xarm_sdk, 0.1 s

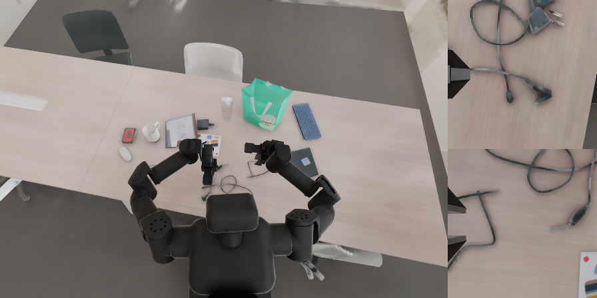R 435 -174 117, 2 25 -97, 100 -9 0, 25. L 370 90 121, -10 0 -99, 3 100 0, 0. Camera -45 13 1342, 42 0 -91, -3 -100 -1
right.set_servo_cartesian([435.0, -174.3, 117.0, 180.0, -14.8, 84.6])
right.set_gripper_position(203)
left.set_servo_cartesian([369.7, 90.2, 120.8, -179.7, -5.8, 178.2])
left.set_gripper_position(0)

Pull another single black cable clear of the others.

right.set_servo_cartesian([434.9, -174.4, 117.1, 180.0, -14.9, 84.5])
right.set_gripper_position(210)
left.set_servo_cartesian([370.0, 90.2, 120.6, -179.6, -5.7, 178.2])
